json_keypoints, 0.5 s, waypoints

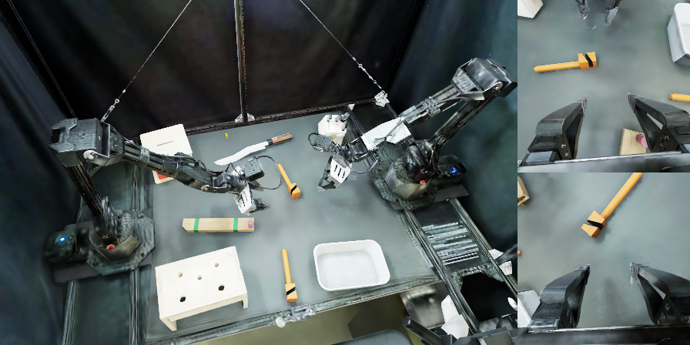R 40 -180 68, 15 47 -87, 78 -59 -19, 60. L 18 18 74, 1 -77 -64, -100 -4 4, 60. Camera -510 150 905, 60 -13 -79, -22 -97 -1
{"right": {"points": [22.3, -235.9, 172.3, 8.8, -155.9, 75.2, 71.4, -203.4, 60.3]}, "left": {"points": [17.4, 109.9, 150.5, -21.8, 16.0, 75.3, 58.1, 19.1, 72.4]}}

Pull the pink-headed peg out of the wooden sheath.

{"right": {"points": [-39.1, -143.8, 186.5, -32.2, -71.2, 83.2, 29.7, -121.9, 82.6]}, "left": {"points": [10.1, 185.5, 168.8, -33.0, 92.0, 95.3, 47.0, 89.9, 94.6]}}
